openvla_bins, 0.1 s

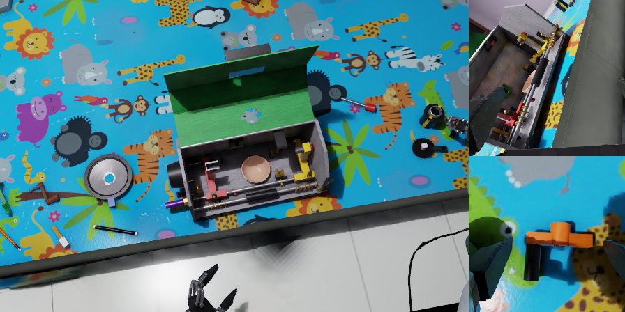R 666 -77 1481, 22 -12 97, 88 45 -15, 86. L -16 299 1277, 61 -69 39, 43 70 56, 100. Camera 1605, 0 -36 -93

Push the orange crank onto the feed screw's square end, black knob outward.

127 129 128 128 128 128 222 128 128 128 128 128 128 254
